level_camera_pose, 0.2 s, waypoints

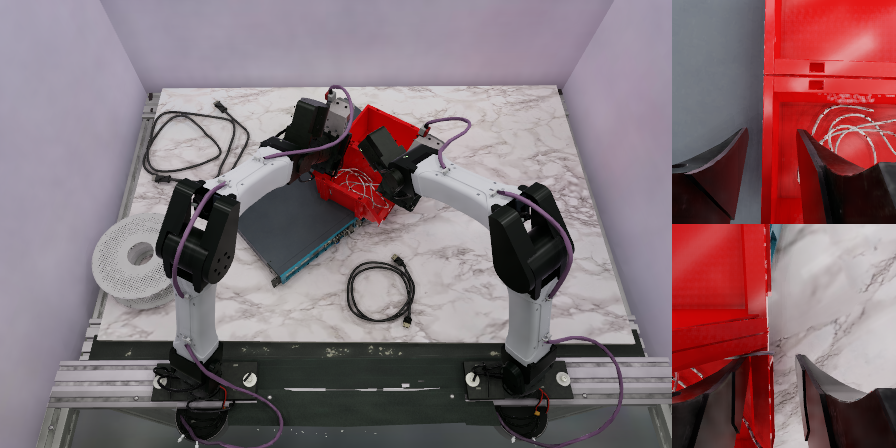R 141 881 555, 25 80 54, 83 10 -54, 39. L -12 855 636, 41 66 63, 85 -1 -53, 39. Camera 948, 0 88 48, 100 0 0
R535720389525580554583510446039 L497714409541566563585499447039

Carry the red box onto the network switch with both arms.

R537714384526583549584506446040 L496708406539570560585498447040
